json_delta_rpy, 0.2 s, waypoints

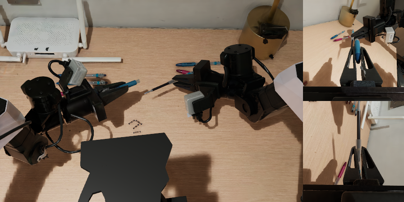R 398 -129 108, 47 74 -47, 56 16 81, 8. L 362 8 169, 36 -93 -9, -84 -36 40, 10. Camera -11 7 851, 44 -8 -90, -13 -99 3

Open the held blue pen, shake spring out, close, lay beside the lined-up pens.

{"right": {"position": {"x": 11.1, "y": -13.0, "z": 20.0}, "rotation": {"roll": 0.9, "pitch": 0.0, "yaw": -0.3}, "grip": 0.00}, "left": {"position": {"x": 1.8, "y": -4.7, "z": -0.2}, "rotation": {"roll": 0.0, "pitch": 0.2, "yaw": -0.2}, "grip": 0.00}}
